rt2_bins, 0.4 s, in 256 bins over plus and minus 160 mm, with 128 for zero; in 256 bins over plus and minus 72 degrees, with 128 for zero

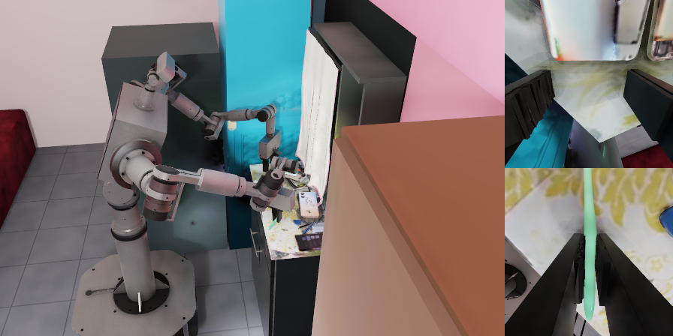R 443 -49 14, 8 11 -99, 80 -60 -1, 9. L 474 328 19, 0 -1 -100, -58 -81 1, 68. Camera 138 -1490 1265, 11 82 -56, 99 -14 0

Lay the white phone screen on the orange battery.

0 128 128 128 128 128 128 255 134 119 127 128 128 130 1
